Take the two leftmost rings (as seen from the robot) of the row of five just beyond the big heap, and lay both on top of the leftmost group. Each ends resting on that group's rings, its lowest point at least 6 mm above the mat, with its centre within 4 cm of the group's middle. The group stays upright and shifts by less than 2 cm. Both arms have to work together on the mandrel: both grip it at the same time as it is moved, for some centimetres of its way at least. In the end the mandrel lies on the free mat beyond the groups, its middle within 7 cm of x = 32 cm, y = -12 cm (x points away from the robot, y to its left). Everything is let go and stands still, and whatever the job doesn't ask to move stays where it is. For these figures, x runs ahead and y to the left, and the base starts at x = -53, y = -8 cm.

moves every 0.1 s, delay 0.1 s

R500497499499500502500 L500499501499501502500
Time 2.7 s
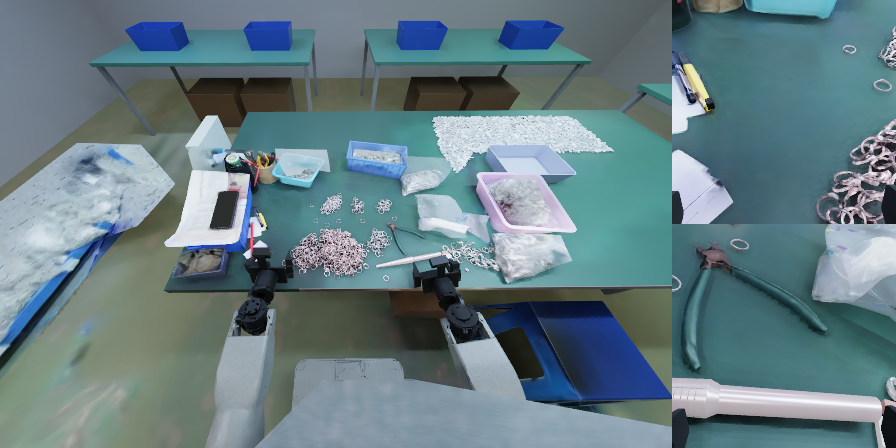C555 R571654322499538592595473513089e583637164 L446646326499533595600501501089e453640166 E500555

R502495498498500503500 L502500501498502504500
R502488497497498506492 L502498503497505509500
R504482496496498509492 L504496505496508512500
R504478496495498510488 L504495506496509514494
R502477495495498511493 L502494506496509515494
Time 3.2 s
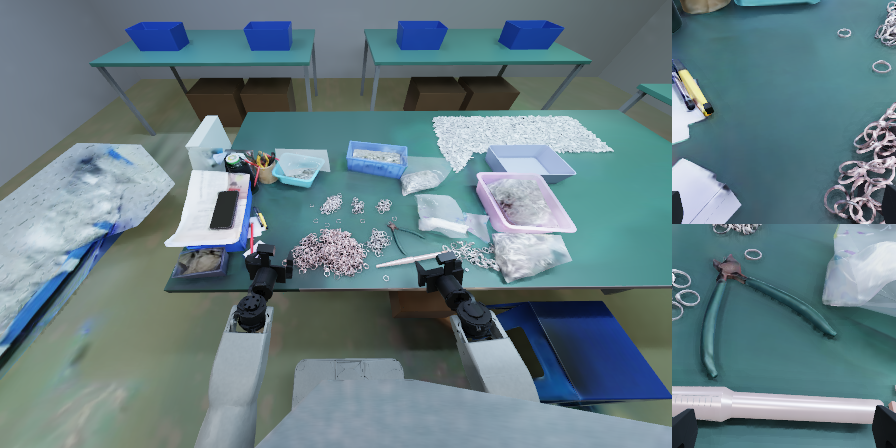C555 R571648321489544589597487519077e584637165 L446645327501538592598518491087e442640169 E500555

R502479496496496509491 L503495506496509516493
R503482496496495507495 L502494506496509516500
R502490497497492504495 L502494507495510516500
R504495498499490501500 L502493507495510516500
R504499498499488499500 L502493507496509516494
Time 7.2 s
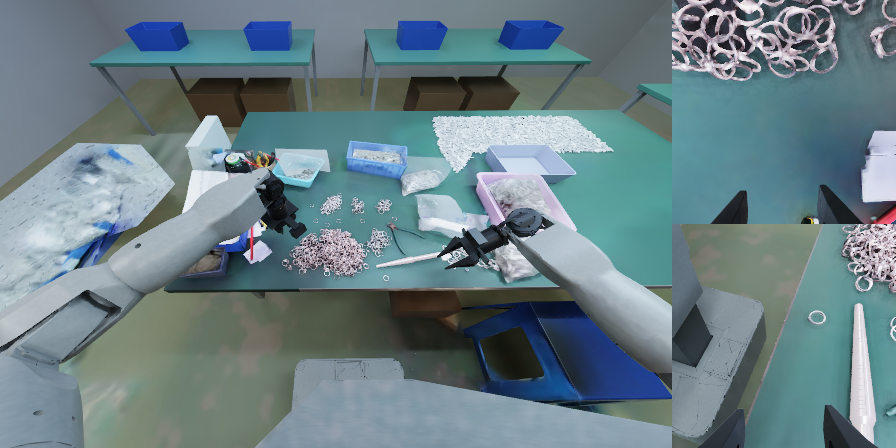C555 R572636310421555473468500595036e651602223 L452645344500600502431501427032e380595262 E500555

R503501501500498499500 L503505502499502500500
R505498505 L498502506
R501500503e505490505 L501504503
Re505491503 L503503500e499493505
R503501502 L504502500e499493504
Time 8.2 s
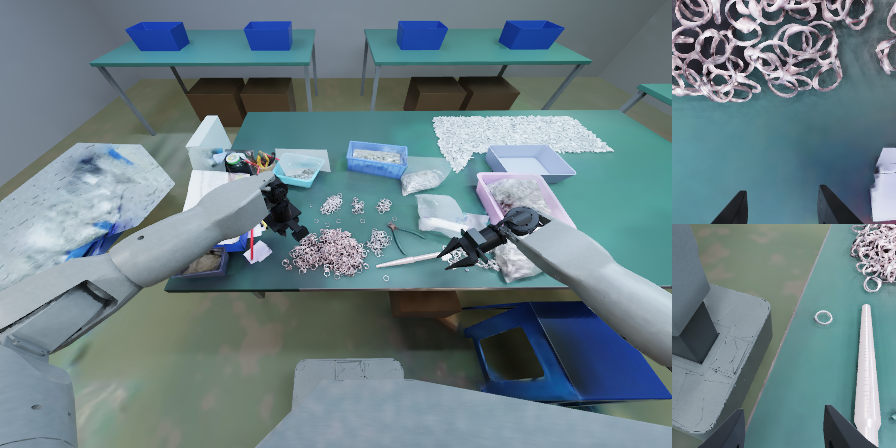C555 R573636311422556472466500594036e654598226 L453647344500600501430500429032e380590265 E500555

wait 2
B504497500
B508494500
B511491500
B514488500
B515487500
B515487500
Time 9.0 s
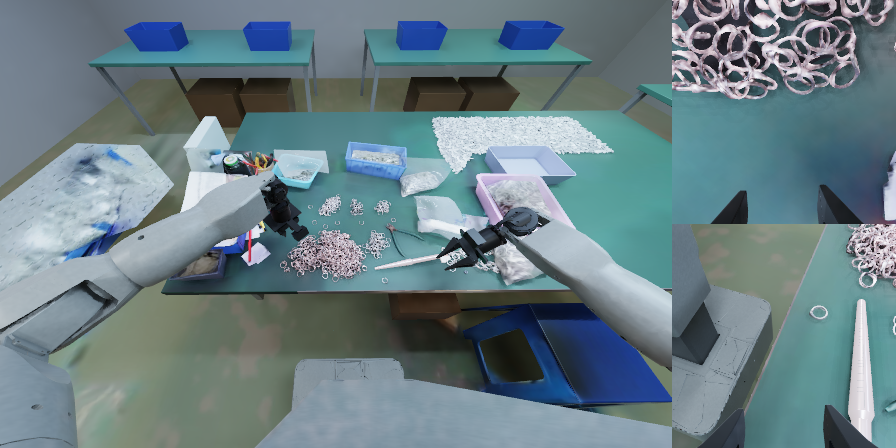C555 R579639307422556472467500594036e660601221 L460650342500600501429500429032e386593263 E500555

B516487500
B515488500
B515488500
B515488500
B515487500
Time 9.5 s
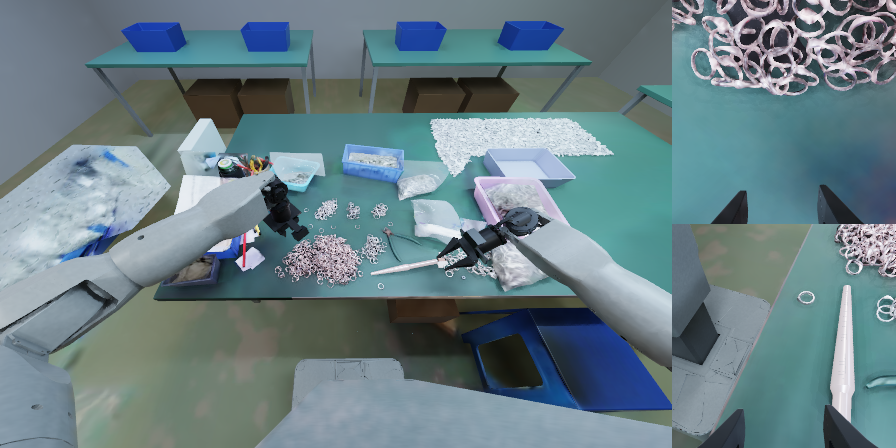C555 R577640312422556471466500594036e659601227 L457650346500600501430500428032e384594266 E500555

B516487500
B516487499
B516487499
B516488500
B515488500
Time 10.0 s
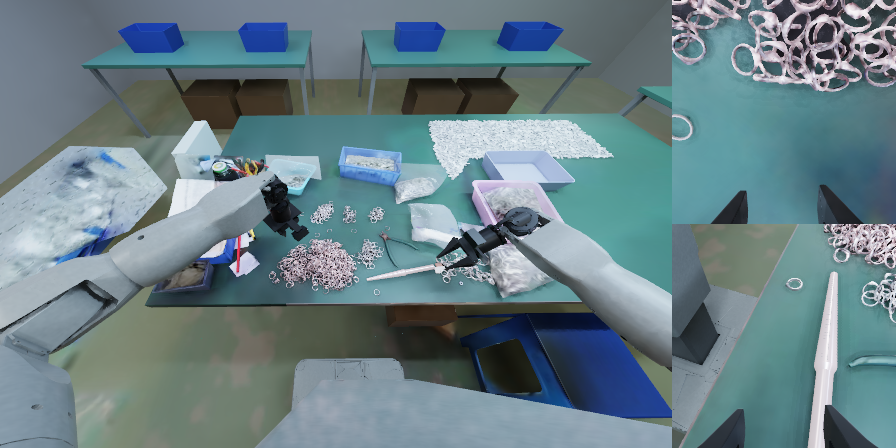C554 R579638312422556472466500594036e660599227 L459648346500600501430500429032e386592267 E500555

B515488500
B515488500
B515487500
B516487500
B516487500
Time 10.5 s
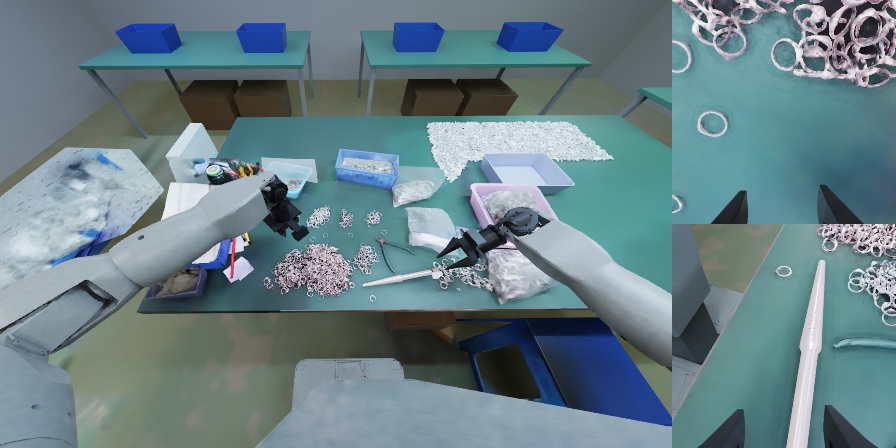C555 R579639312422556472466500594036e660601226 L459650346500600501430500429032e386593266 E500555

B516487500
B515488500
B515488500
B515488500
B515488500
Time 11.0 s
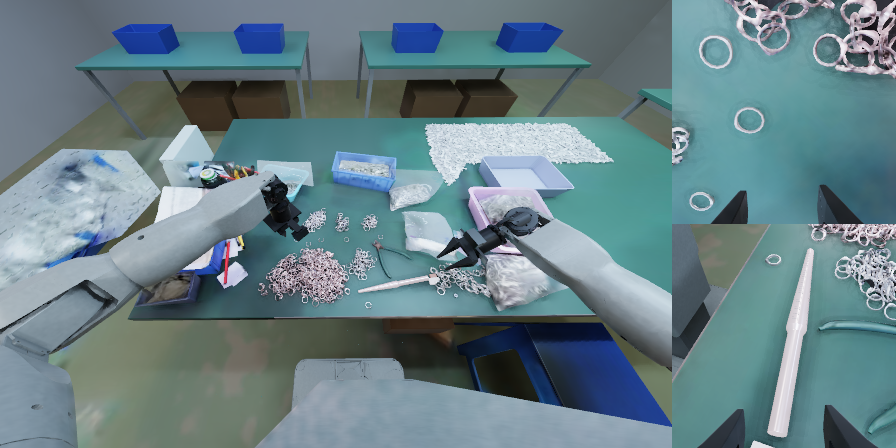C555 R575639312422556472466500594036e656600226 L456649347500600501429500429032e381593267 E500555

B512490500
B508493500
B504496500
hold
hold
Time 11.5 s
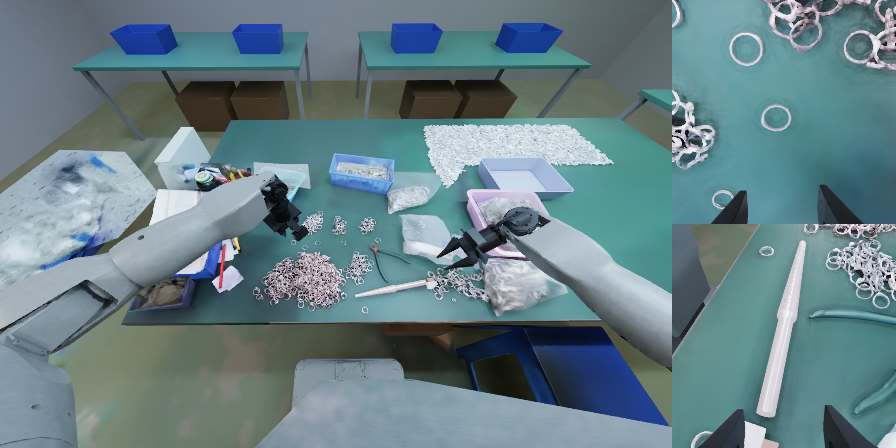C555 R579642313422556471465500594036e661604228 L459653346500600501430500428032e386597266 E500555

hold
L502508500499501500500
L503517500
L504525499
L507527497
L506525496e503503502
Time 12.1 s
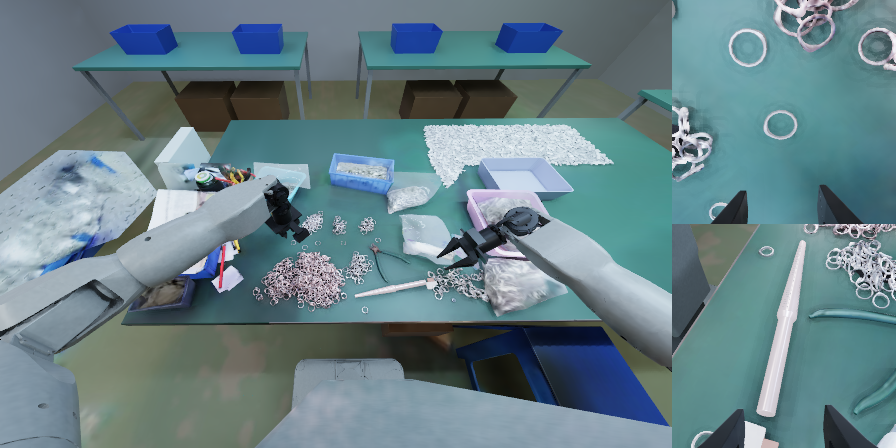C555 R579642313422556471465500594036e661604228 L460660347499600501431500428032e387598266 E500555

L504516497e501498503
L502510500
L501504506
L501507503
L502508501
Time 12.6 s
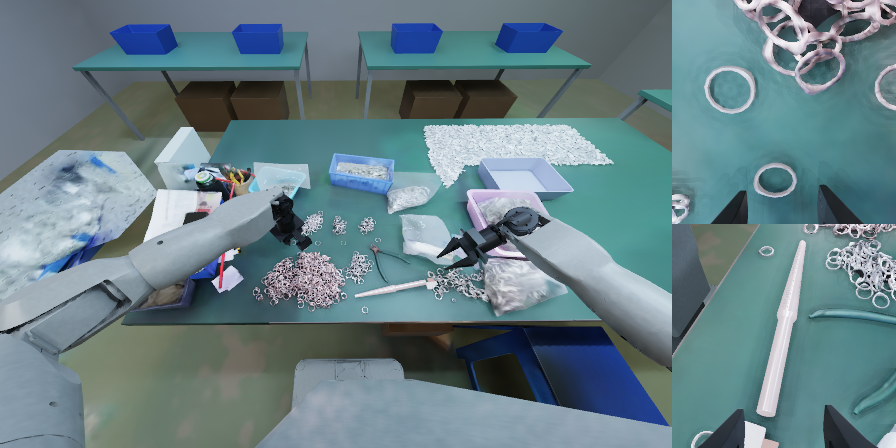C555 R579642313422556471465500594036e661604228 L460667346499600500430499429032e388599266 E500555

L503507500
L502508499
L502509498
L501509499e501498502
L502506499e500498502
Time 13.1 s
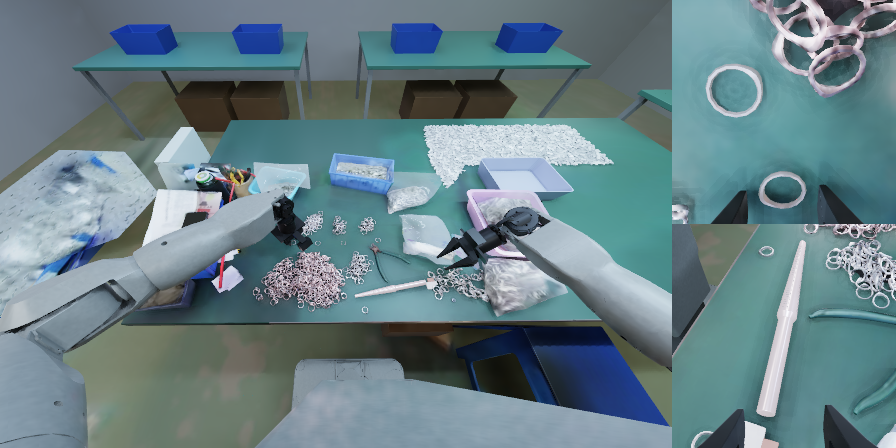C555 R579642313422556471465500594036e661604228 L460671346499600500430500428032e389600266 E500555

L501504499
L501503499
L501503499
L501502499
L501502499
L501502499
L501502499
L501502499500500499481
L501502499500500499481
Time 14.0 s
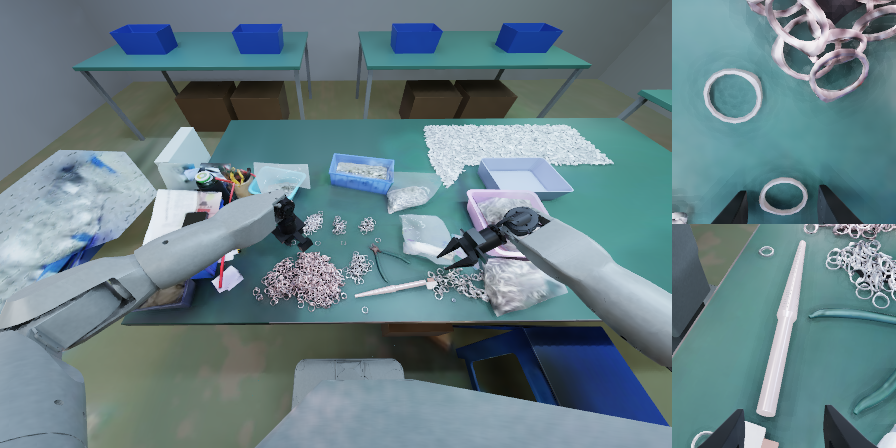C555 R579642313422556471465500594036e661604228 L460671346499600500430500429023e389599267 E500555

L501502499500500499490
L500502499499500500494
L500502499499500500494
L500502499500501500494
L501502499500501500504
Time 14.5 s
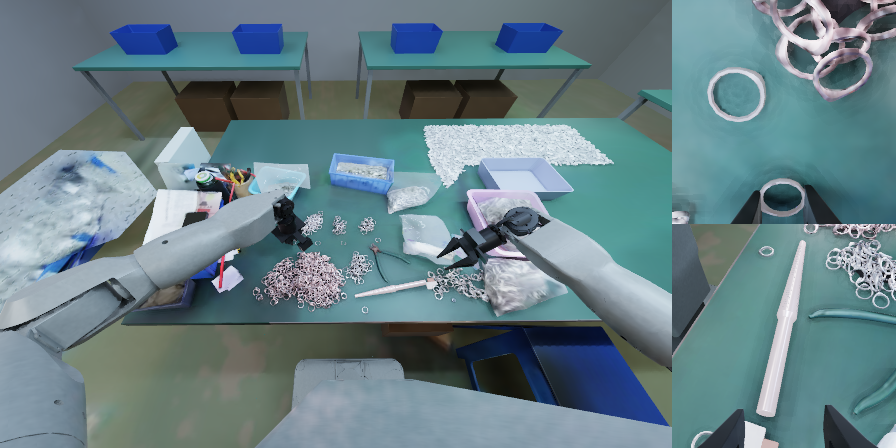C555 R579642313422556471465500594036e661604228 L461671347500600500430500428019e389599267 E500555

L501502498
L501502498
L501502499
L501502498
L501502498
L501502499
L501502499
L501494499
L502486499
L506474506500503500500
L510465512500505500500
L517468524501509501500
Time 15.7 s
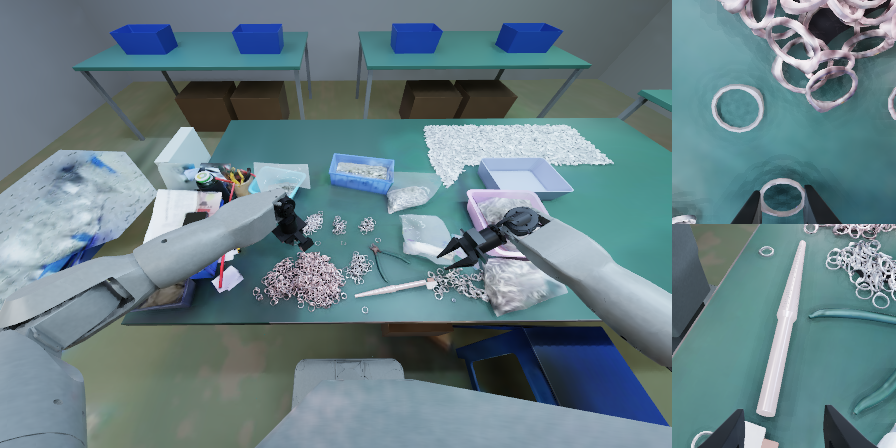C555 R579642313422556471465500594036e661604228 L462666346500600498428499431019e390598269 E500555

L523477528501512500500
L521486522501510500500
L516493516501508500500e513491519
L512497514500507501500e511490517
L508495516500505501500
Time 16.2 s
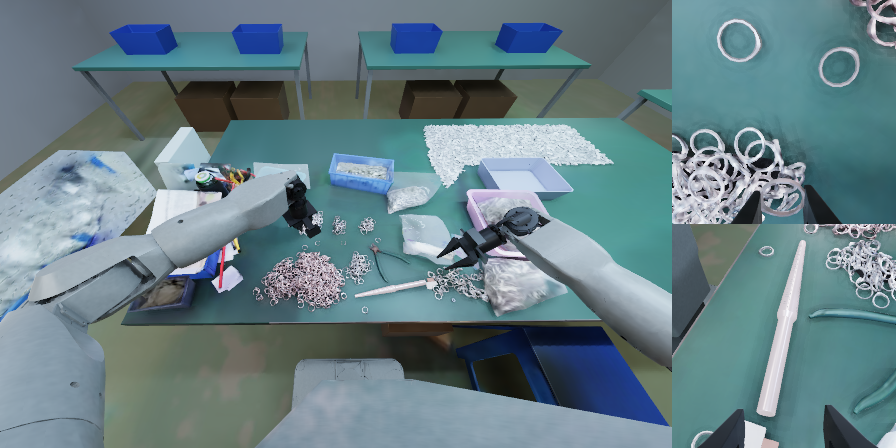C555 R579642313422556471466500594036e661604228 L471663355500600498417499444019e396596278 E500555

L508490517501504500500
L510492512501504500500
L507495507
L505497506
L503497507501502501500e503491508
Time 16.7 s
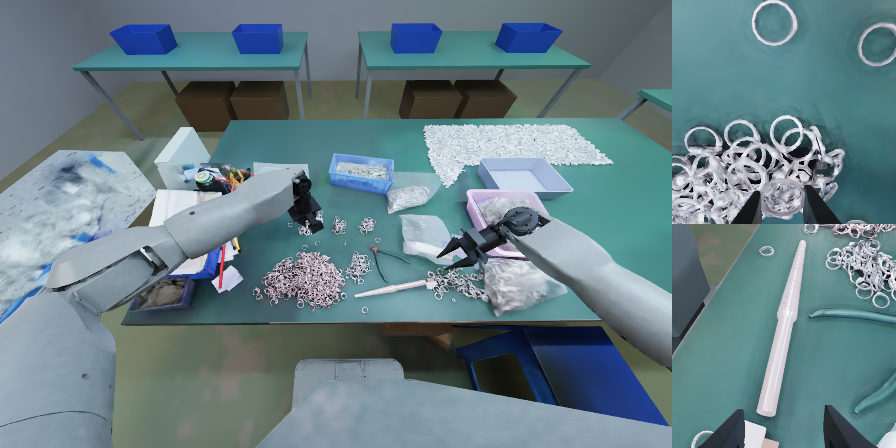C555 R579642313422556471465500594036e661604228 L474661360501600499415500447019e400595282 E500555

L504498507e504490509
L504495509
L505493508
L503494504
L501495502
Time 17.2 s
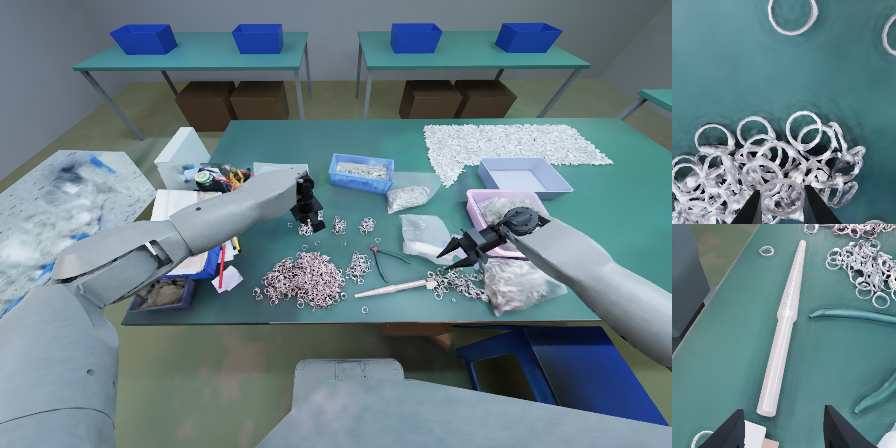C555 R579642313422556471465500594036e661604228 L475663362500600500414500448019e401594284 E500555

L500495502
L500495502
L500496502
L500497501
L501498500
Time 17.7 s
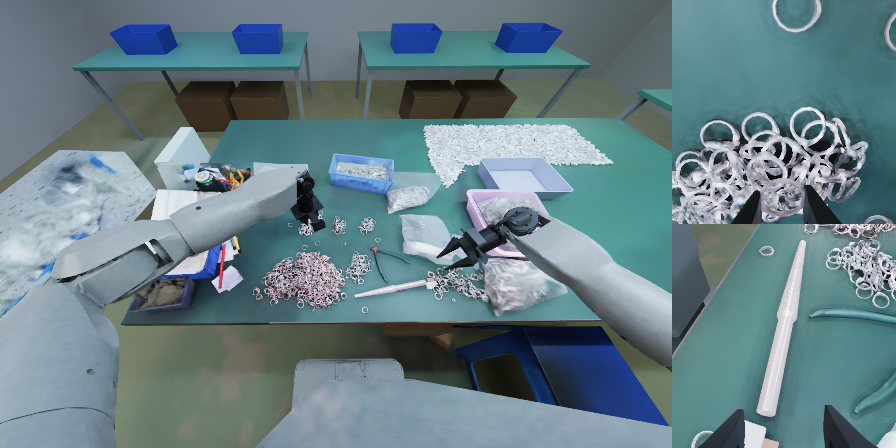C555 R579642313422556471465500594036e661604228 L475662363500600500414500448019e402594284 E500555

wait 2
L501502502
L501505503
L502507503
L502508503
L502508503
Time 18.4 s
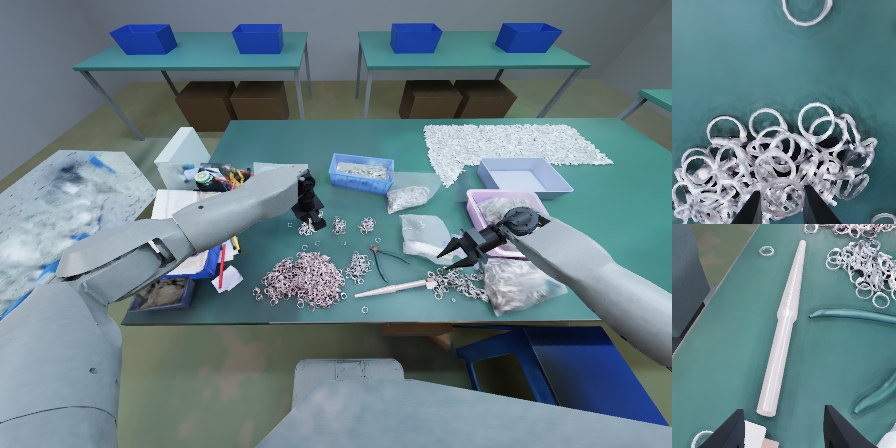C555 R579642313422556471465500594036e661604228 L476663364500600500414500448019e403594285 E500555

L501508501
L500507499
L499508498e500498501
L500510498e500498502
L499509498
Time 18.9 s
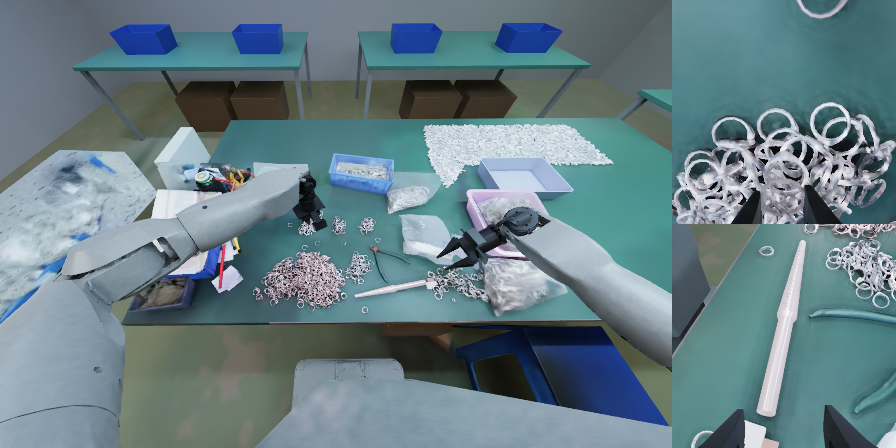C555 R579642313422556471465500594036e661604228 L476666365500600500414500449019e404594286 E500555

L499507500
L500508499
L500500500
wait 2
L500503499
L500503499500500500515
L500502499500500500515
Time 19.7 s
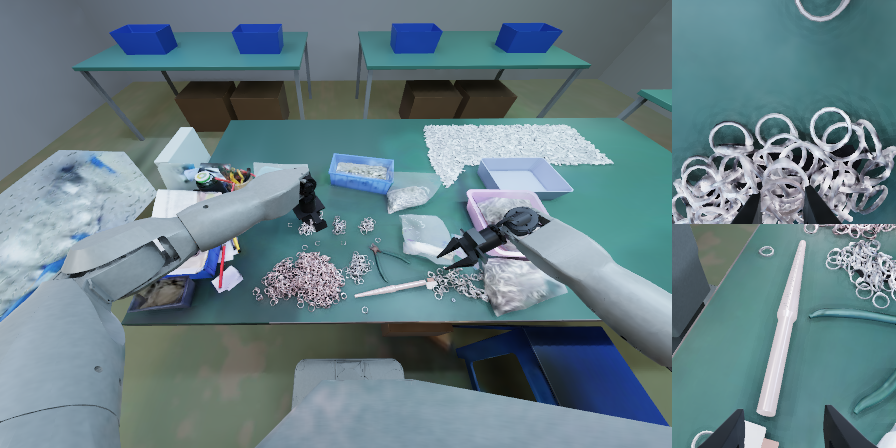C555 R579642313422556471465500594036e661604228 L476666365500600500414500449022e404594286 E500555

L500502499500500500511
hold
hold
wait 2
L499494498
L499488497
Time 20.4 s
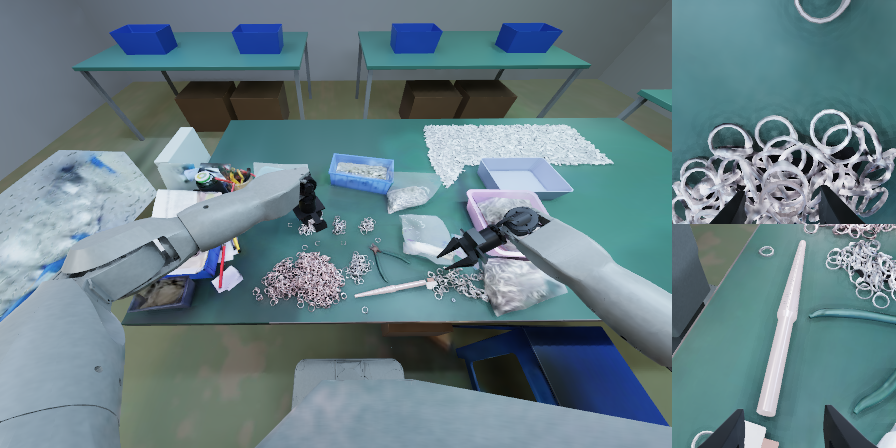C555 R579642313422556471465500594036e661604228 L477666365500600500414500448033e403593286 E500555

L497482487500504500500
L493477479500507500500
L489483471500510500500
L488492469500511500500
L489497472500510500500
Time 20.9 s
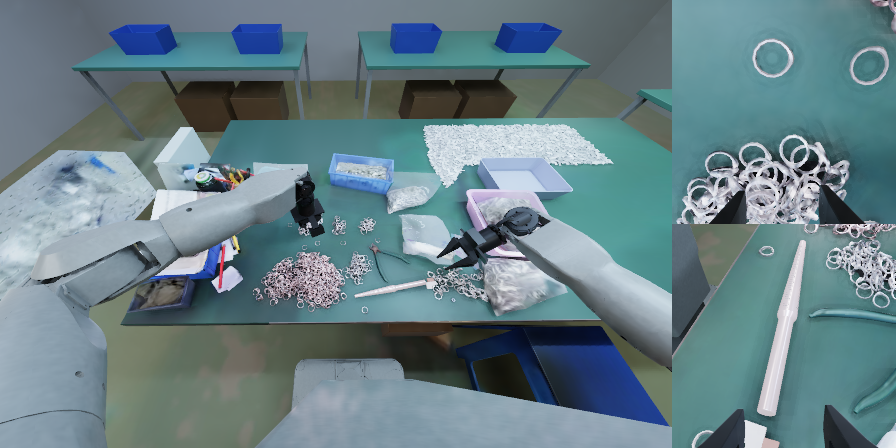C555 R579642313422556471465500594036e661604228 L476658354500600500408500461033e397591282 E500555

L490501477500508500500
L493504481500506500500
L494506484499504501500
L495505487499503501500
L496503490500503500500
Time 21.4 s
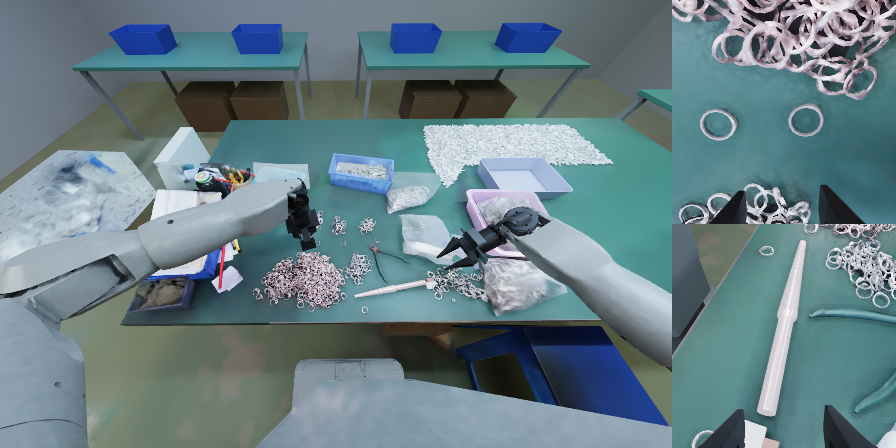C555 R579642313422556471465500594036e661604228 L474660345500600500405500470033e391589277 E500555

L496502493
L496504494
L496506495500501500500
L497506494
L497507494499501500500
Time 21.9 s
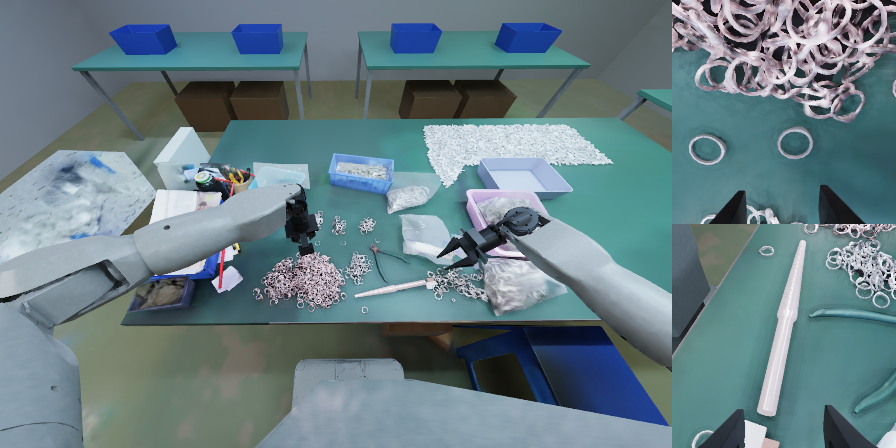C555 R579642313422556471465500594036e661604228 L473662342500600501404500472033e389590275 E500555

L497504496
L498501499
L498500500
L498500500
hold
L498499500
hold
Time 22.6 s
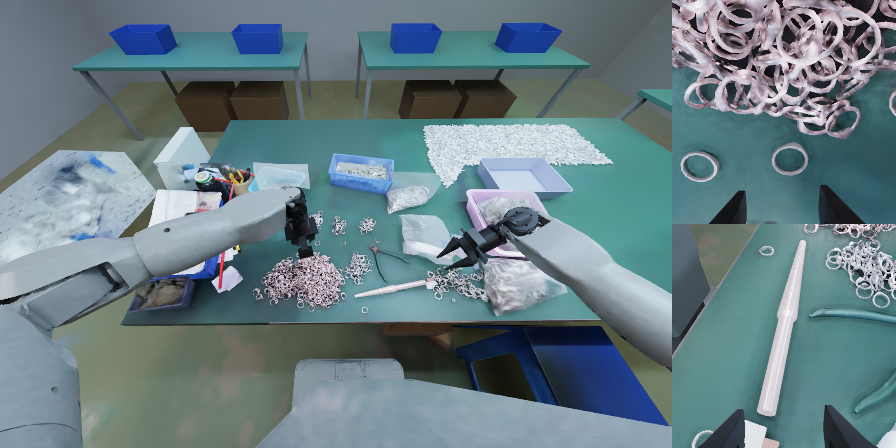C555 R579642313422556471465500594036e661604228 L473663341500600500404500472033e389590274 E500555

hold
hold
hold
L499507500500501501500
L498514500
L499512499
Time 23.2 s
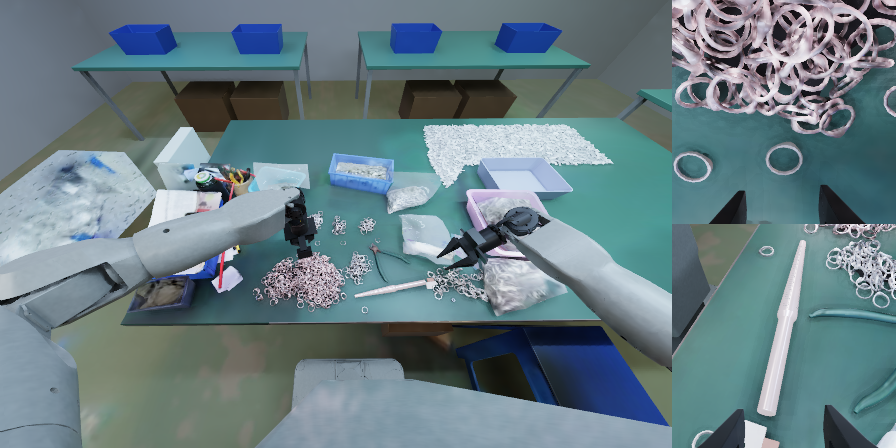C555 R579642313422556471465500594036e661604228 L472664341499600500404500473033e389591274 E500555

L499511498
L501510500
L501509501
L501510500
L502508499
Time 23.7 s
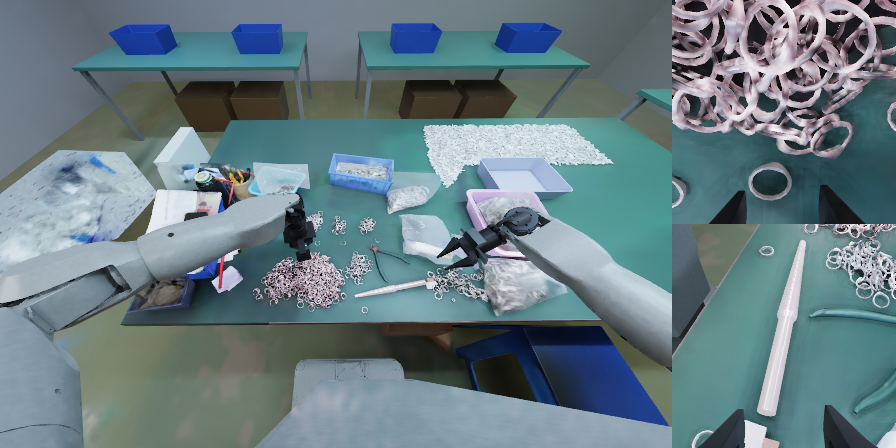C555 R579642313422556471465500594036e661604228 L470669341499600500404499473033e389592273 E500555

L503508499
L503508500
L502507500
L502506500
L502505500
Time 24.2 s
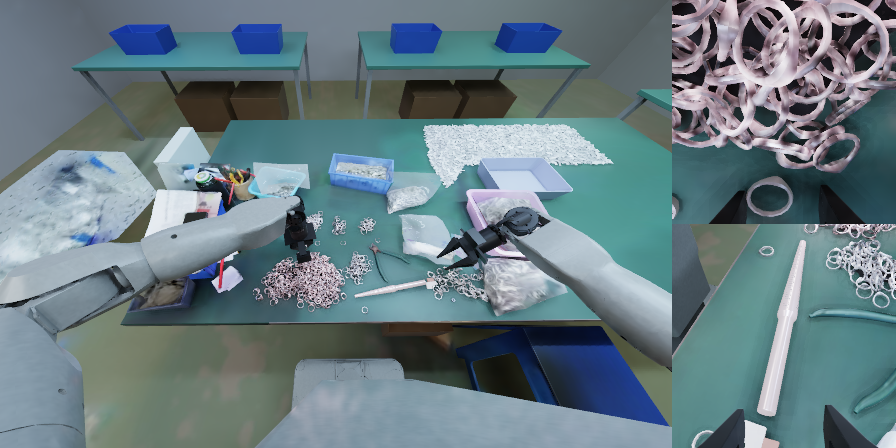C555 R579642313422556471465500594036e661604228 L470671341499600500404499473033e390593273 E500555

L502505500
L502505500
L502505499
L502505499
L502505500
L502505499
L502505499501500500480
L502505500501500500480
L501505498500500500489
